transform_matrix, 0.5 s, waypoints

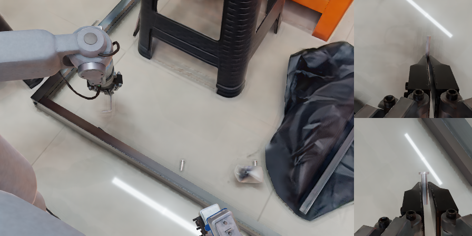R 234 -276 91, 19 39 -90, 90 -43 0, 8. L 383 167 54, 14 16 -98, 71 -70 -1, 3. Camera 83 -309 951, 35 27 -89, 61 -79 0
right matrix: 0.385 0.904 0.185 0.234 0.814 -0.427 0.394 -0.276 0.435 -0.001 -0.900 0.091; gripper: 0.008
left matrix: 0.686 0.715 0.136 0.383 0.697 -0.699 0.158 0.167 0.208 -0.014 -0.978 0.054; gripper: 0.003

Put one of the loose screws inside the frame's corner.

right matrix: 0.379 0.906 0.187 0.236 0.812 -0.423 0.402 -0.273 0.443 0.000 -0.896 0.092; gripper: 0.000
left matrix: 0.685 0.715 0.140 0.384 0.698 -0.700 0.154 0.165 0.208 -0.007 -0.978 0.056; gripper: 0.000
